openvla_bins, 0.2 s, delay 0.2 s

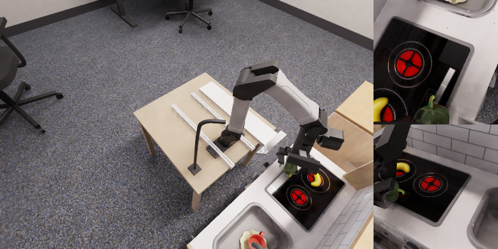R 420 173 754, -10 90 42, -89 -27 36, 74. Camera 743, 0 -56 -83

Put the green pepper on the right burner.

128 128 128 128 127 128 0
